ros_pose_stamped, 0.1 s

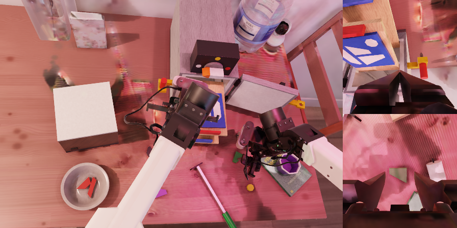R 352 -155 55, 11 21 -97, 88 -47 0, 47. L 444 58 198, 61 -15 -78, 23 97 -1, 0. Camera 147 201 847, 38 -16 -91, -6 -99 15
right_pose: {position: {x: 0.3518, y: -0.1547, z: 0.0547}, orientation: {x: -0.850, y: -0.513, z: -0.104, w: 0.061}}
right_gripper: {position: 0.0473}
left_pose: {position: {x: 0.4442, y: 0.0585, z: 0.1980}, orientation: {x: 0.106, y: 0.936, z: -0.041, w: 0.332}}
left_gripper: {position: 0.0000}

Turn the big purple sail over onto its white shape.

right_pose: {position: {x: 0.3518, y: -0.1547, z: 0.0546}, orientation: {x: -0.850, y: -0.513, z: -0.104, w: 0.061}}
right_gripper: {position: 0.0484}
left_pose: {position: {x: 0.4417, y: 0.0589, z: 0.1983}, orientation: {x: 0.132, y: 0.932, z: -0.044, w: 0.334}}
left_gripper: {position: 0.0400}
